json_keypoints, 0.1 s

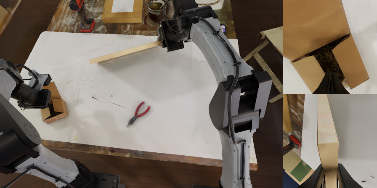R 515 16 179, 38 48 -79, -77 -31 -56, 17. L 260 445 78, 15 0 -99, 7 -100 1, 3. Camera 5 -3 721, 45 11 -88, 11 -99 -7
{"right": {"points": [469.4, -41.2, 274.5, 529.2, 22.0, 189.8, 500.7, 10.4, 169.1]}, "left": {"points": [241.5, 445.2, 196.6, 260.9, 433.9, 78.2, 259.3, 457.0, 78.0]}}

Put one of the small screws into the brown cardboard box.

{"right": {"points": [469.6, -41.2, 274.5, 528.0, 21.4, 188.7, 502.2, 10.8, 170.0]}, "left": {"points": [241.9, 444.7, 198.6, 261.6, 435.5, 80.2, 260.3, 455.4, 80.1]}}
